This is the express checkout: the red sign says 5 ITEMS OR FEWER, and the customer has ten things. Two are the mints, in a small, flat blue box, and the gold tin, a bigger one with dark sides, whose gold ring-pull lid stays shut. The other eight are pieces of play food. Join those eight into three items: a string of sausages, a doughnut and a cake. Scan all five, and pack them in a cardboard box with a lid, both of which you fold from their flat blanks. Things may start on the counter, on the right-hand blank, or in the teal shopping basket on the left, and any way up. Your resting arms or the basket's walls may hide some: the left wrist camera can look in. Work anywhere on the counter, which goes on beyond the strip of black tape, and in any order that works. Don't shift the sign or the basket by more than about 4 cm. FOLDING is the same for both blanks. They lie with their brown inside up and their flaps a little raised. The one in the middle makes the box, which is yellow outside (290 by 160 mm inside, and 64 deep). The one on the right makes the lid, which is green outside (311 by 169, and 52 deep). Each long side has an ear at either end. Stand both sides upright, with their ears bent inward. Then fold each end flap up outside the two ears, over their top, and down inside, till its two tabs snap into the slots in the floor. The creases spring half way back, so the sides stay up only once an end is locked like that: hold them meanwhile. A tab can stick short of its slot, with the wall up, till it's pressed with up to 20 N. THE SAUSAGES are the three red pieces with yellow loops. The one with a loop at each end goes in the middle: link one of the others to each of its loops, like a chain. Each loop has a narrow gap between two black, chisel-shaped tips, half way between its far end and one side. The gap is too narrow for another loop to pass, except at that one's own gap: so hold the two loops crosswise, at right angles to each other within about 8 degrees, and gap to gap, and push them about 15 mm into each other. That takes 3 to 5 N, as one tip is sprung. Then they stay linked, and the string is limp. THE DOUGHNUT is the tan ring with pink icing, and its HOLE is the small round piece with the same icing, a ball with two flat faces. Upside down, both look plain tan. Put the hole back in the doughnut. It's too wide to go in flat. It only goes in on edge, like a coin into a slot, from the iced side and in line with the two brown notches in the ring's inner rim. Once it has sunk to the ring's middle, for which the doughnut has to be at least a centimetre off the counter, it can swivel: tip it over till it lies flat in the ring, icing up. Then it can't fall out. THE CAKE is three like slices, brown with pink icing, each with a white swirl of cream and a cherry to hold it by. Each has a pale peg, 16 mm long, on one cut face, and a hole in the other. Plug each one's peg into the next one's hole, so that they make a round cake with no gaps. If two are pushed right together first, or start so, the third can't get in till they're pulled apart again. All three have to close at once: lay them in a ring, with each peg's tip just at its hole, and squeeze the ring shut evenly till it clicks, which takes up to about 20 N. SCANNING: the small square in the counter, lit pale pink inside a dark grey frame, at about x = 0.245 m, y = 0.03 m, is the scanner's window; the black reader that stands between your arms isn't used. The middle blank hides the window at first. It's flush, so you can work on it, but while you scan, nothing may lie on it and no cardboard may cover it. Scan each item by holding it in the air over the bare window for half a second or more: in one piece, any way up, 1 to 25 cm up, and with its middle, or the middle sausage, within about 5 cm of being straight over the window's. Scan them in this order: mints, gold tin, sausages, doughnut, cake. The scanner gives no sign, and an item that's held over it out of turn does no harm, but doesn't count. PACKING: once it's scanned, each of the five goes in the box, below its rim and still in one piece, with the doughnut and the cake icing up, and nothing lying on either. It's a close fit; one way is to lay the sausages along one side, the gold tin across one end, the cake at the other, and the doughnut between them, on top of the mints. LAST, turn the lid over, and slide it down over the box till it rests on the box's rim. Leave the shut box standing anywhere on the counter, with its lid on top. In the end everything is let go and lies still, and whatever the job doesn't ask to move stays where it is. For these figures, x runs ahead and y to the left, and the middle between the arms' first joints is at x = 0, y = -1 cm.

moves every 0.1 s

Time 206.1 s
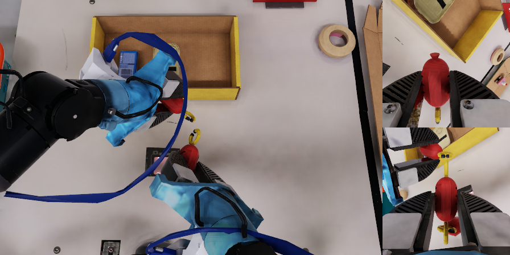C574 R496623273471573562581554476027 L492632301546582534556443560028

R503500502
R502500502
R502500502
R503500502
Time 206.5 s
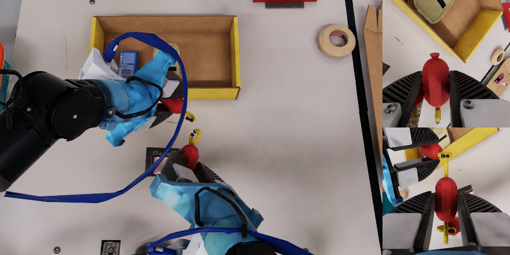C574 R496623273471573562581554476027 L492632301546582534556443560028

R503500502
R502500502
R502500502
R503500502
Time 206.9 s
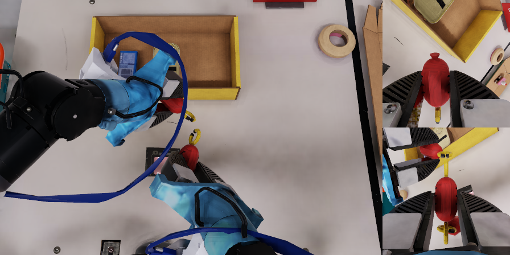C574 R496623273471573562581554476027 L492632301546582534556443560028

R503500502
R502500502
R502500502
R502500502
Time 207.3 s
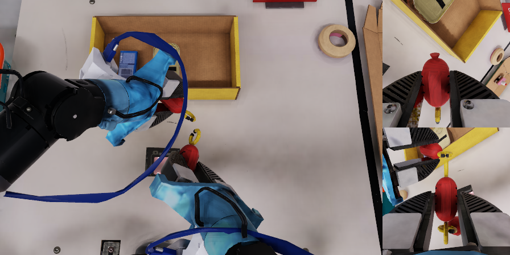C574 R496623273471573562581554476027 L492632301546582534556443560028

R503500502
R503500502
R502500502
R502500502
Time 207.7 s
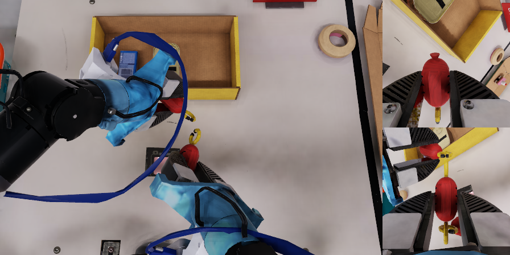C574 R496623273471573562581554475027 L492632301546582534556443560028

R502500502
R502500502
R502500502
hold
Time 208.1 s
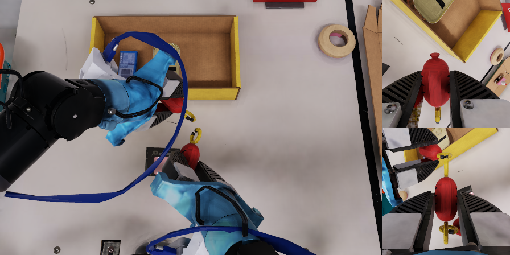C574 R496623273471573562580554475027 L492632301546582534556443560028

hold
hold
hold
hold
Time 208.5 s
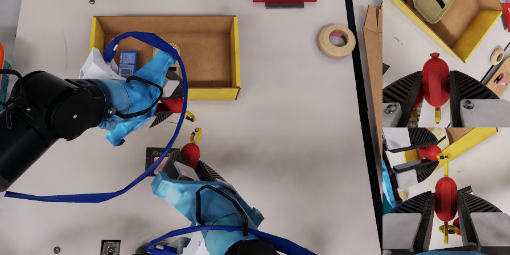C574 R496623273471573562580554475027 L492632301546582534556443560028

hold
hold
hold
hold
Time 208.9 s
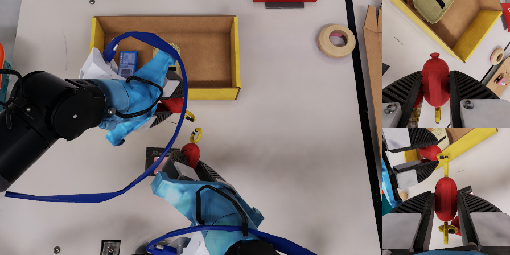C574 R496623273471573562580554475027 L492632301546582534556443560028

hold
hold
hold
hold
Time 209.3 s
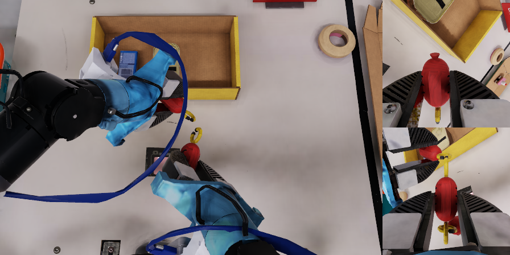C574 R496623274471572563580554475027 L492632301546582534556443560028

hold
hold
hold
hold
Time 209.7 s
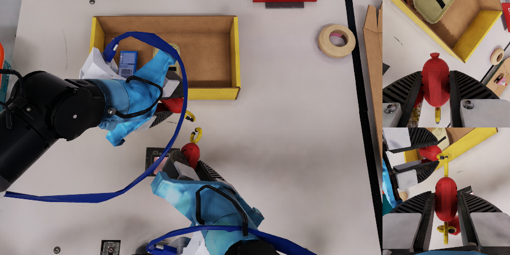C574 R496623274471572563580554475027 L492632301546582534556443560028

hold
R499501501500499499490 L500500499500501499490
R498502503499499498490 L501500498499502498490
R497502504499498497490 L501499497498502498490
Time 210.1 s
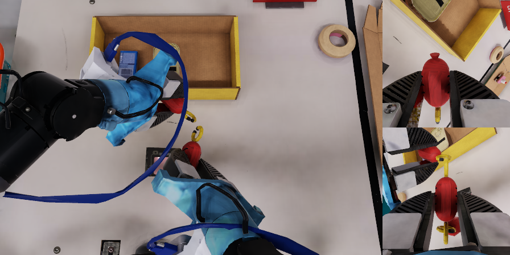C574 R497624274472573563581553475027 L493632301548581534557442559028

R494502504498498497490 L501500497497502497490
R494500501 L499501498497501498490
R494499499 L498501499
R496500499 L498501498
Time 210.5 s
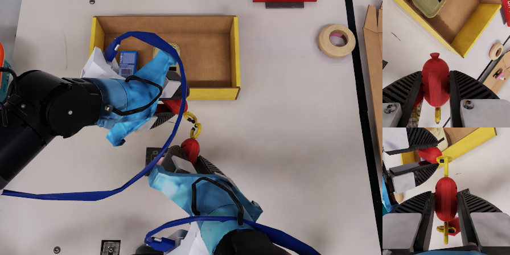C574 R496624276474574562583550475027 L493631301550581532557442559028

R496501500499500500490 L499500497499501500490
R496501501 L499500497
R495501500 L499500497
R495499500 L499500497
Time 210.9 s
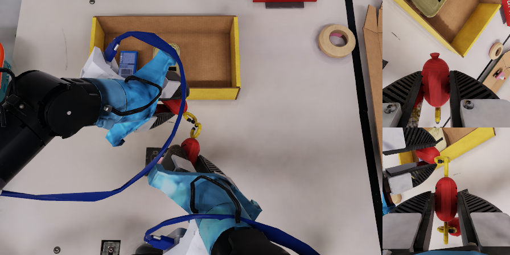C574 R496625276475575562583549474027 L493631300550581532557442558028

R495499500 L499500497
R495498500 L499501497
R496498500 L499501498
R495498500 L499501498
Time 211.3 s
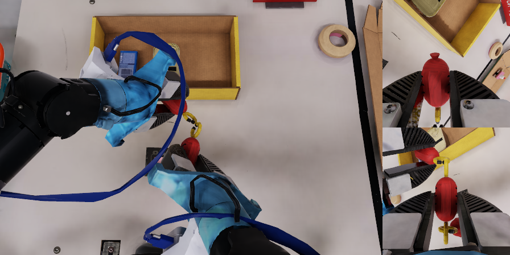C574 R496625276475575562583549474027 L493631300550581532557442558028

R495498499 L499501498
R495498499 L499501498
R495498499 L499501498
R495498499
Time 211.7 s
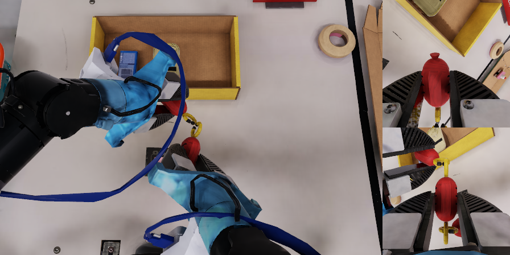C574 R496625276476575562583549474027 L493631300550581531557442559028

R495498499
R494498499
R495498499
R496499499
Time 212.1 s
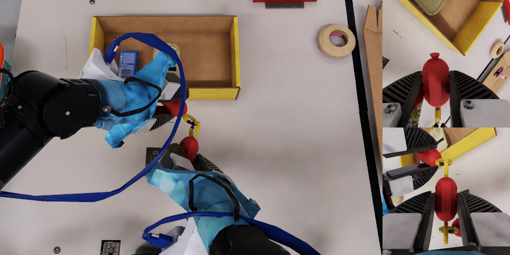C574 R496625276475575562583550474027 L493631299550581531557442559028

R497500499
R497499499
R497499498
R498499499
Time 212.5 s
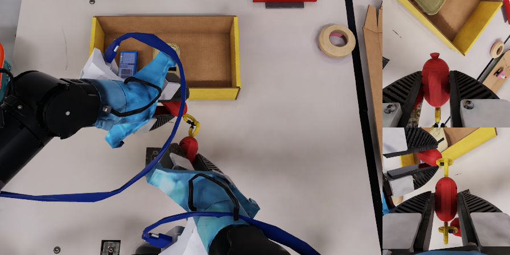C574 R495625276475574562583550474027 L493631299550581531557442559028

R498500499
R498500498
R498500498
R498500499
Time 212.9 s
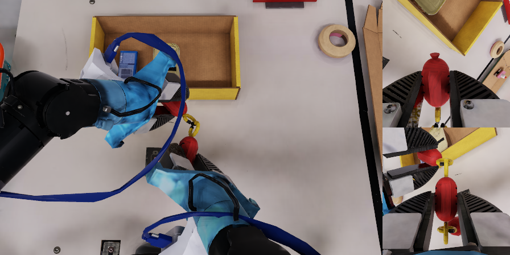C574 R495625276475574562583550474027 L493631299550581531557442559028

R498500498
R498500498
R498500498
R498500498
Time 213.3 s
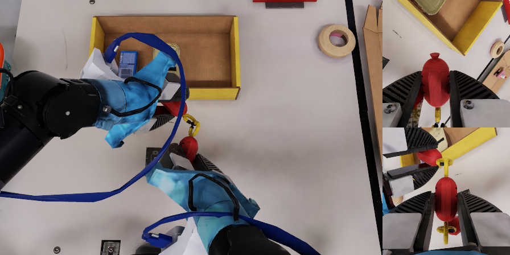C574 R495625276475574562583550474027 L493631299550581531557442559028

R498500499
R498500499
R498500499
R498500499
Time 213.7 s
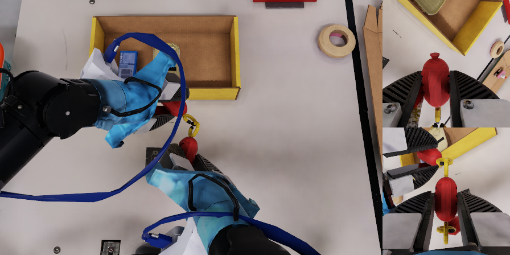C574 R495625276474575561583550474027 L493631299550581531557442559028

hold
R499499499500500499490 L500500500501500500490
L499500500
hold
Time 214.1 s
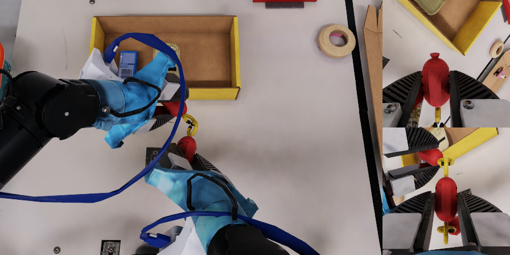C574 R495625276474574562583550474027 L493631299550581531557442558028

R501501500
hold
hold
hold
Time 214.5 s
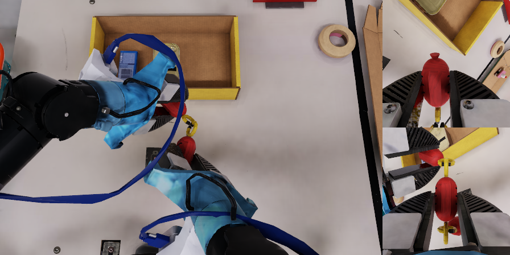C574 R494625276474575561583550474027 L493631299550581531557442558028

hold
hold
hold
hold
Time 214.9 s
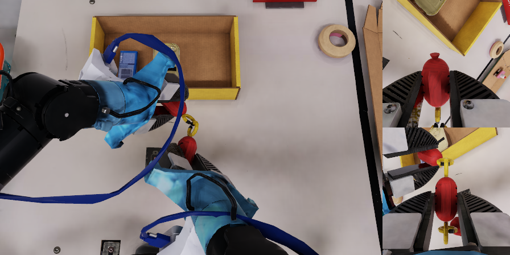C574 R495625277475575561583549474027 L493631299550581531557442558028

hold
hold
hold
hold
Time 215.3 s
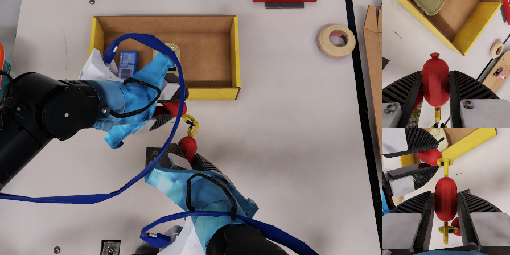C574 R495625277475575562583549474027 L493631299550581531557442558028

hold
hold
hold
hold
